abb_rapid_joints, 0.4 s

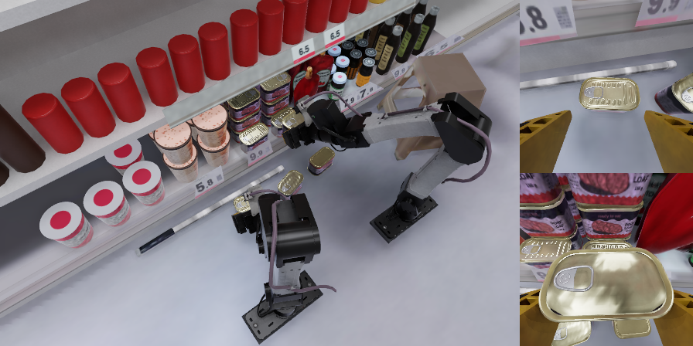R joints 25 85 43 2 19 13, 383 -116 210, 79 1 -61, 3 -100 2, 92. L joints -26 95 9 44 -12 -11, 281 132 82, 75 -13 -65, -18 -98 -1, 93. Camera -108 379 1060, 43 -30 -86, -57 -82 0
T_ROB_R: MoveAbsJ [24.5,84.9,42.9,2.0,19.1,13.1], vmax, fine, tool0;
T_ROB_R: g_MoveTo 92.3;
T_ROB_L: MoveAbsJ [-26.5,94.7,8.6,44.2,-12.3,-10.7], vmax, fine, tool0;
T_ROB_L: g_MoveTo 93.2;

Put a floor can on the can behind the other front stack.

T_ROB_R: MoveAbsJ [23.9,85.0,45.6,3.2,20.4,12.8], vmax, fine, tool0;
T_ROB_R: g_MoveTo 69.0;
T_ROB_L: MoveAbsJ [-26.3,97.6,9.1,44.5,-11.0,-10.5], vmax, fine, tool0;
T_ROB_L: g_MoveTo 94.0;
